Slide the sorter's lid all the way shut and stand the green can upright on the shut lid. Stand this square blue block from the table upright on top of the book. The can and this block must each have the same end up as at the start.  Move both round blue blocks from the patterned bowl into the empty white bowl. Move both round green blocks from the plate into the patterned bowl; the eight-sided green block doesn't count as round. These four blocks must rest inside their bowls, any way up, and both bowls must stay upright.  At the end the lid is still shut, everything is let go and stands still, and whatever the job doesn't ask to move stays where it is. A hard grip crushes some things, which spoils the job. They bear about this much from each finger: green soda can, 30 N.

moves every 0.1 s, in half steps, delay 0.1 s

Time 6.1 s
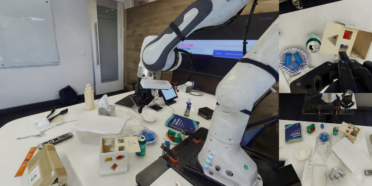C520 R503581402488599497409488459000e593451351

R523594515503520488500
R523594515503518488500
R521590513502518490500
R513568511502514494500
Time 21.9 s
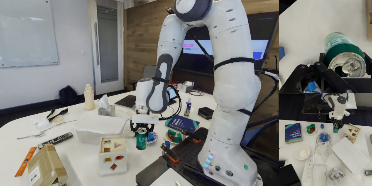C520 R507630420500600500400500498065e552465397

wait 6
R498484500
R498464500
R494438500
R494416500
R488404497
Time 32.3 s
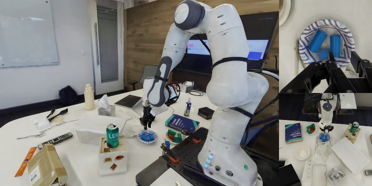C520 R517634448500600501428501431035e558471411

R491518512
R490516510
R490512506
R494506502
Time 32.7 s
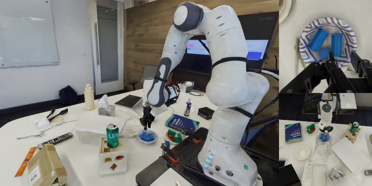C520 R517635450500600500429500430035e558473412

hold
hold
R500496498
R502496498
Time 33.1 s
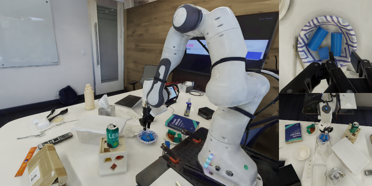C520 R516636450499600500430499429035e558474414

R502496498
R502496498
R502496498
R502496498
R502496498
R502496498
R504512498498500502500
R508530498494500504500
R510554498490500510500
R510576496487500515500
R506590498487500515500
R498590500488500511500
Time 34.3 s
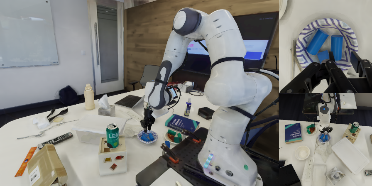C520 R518641449495600497430494429035e560477419

R488580503490500508500
R482568501494500506500
R480558503
R484550503
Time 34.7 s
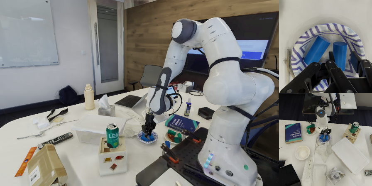C520 R519651448491599492430488429035e561486426

R488544505
R490538504
R492536504
R494536504
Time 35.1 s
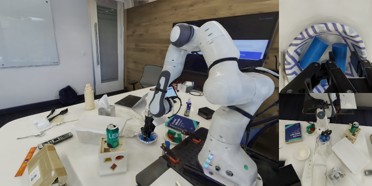C520 R517654448490599492430487430035e561490429

R494538504
R496534506
R498528506
R498524508
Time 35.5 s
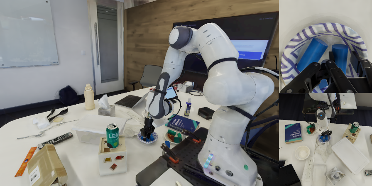C520 R517657448490599491430486430035e560492430

R500520508
R500518508
R500518506
R500516504
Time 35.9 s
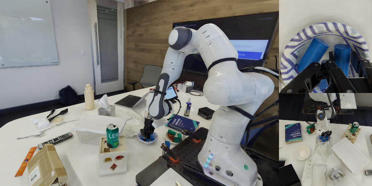C520 R517658448490599491430487430035e559493430

R498512502
R498506502
hold
hold
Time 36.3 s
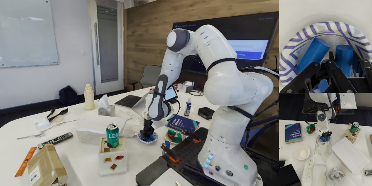C520 R517660449491599492431488429035e558494430

hold
R502496500
R502496498
R502496498
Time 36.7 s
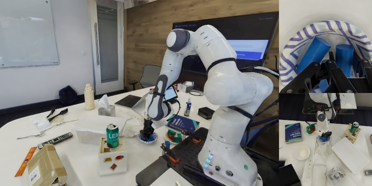C520 R517660449491599492430488429035e557495430

R502496498
R502496498
R502496498
R502496498
R502496498500500500465
R502496498500500500465
R502496498500500500469
R502496498500500500471
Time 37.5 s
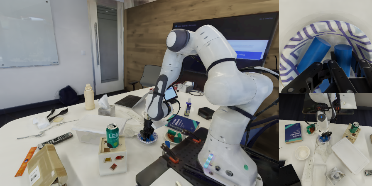C520 R517660449491599492430488429029e558495430

R502496498500500500471
R502496498500500500471
hold
hold
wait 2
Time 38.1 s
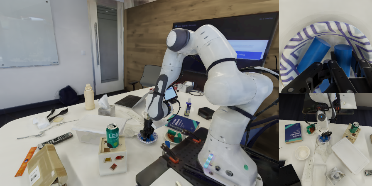C520 R517660449491599492430488429029e558494430

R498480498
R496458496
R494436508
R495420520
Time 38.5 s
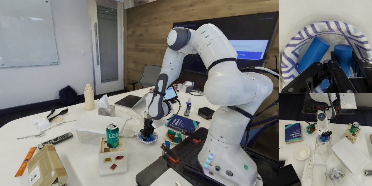C520 R516656449490599493430488429029e559491429

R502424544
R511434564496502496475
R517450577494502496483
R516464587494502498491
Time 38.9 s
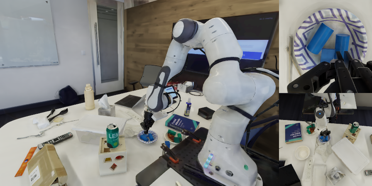C520 R517645457490599494430489430001e565484426

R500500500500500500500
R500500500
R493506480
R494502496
